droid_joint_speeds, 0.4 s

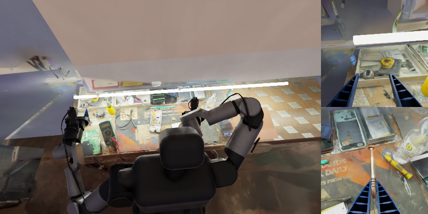R joints -115 -64 95 -141 -67 91 29, 366 -179 80, 58 -24 -77, -25 -96 11, 9. L joints 14 45 40 -119 -111 -44 -76, 434 476 130, 96 -1 -27, -3 -100 -5, 52. Camera -122 40 1145, 46 -2 -89, -9 -100 -2

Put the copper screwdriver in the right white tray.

[-0.14, 0.02, -0.16, 0.14, -0.01, -0.19, -0.36, 1.00, 0.00, 0.00, 0.00, 0.00, 0.00, 0.00, 0.00, 0.49]
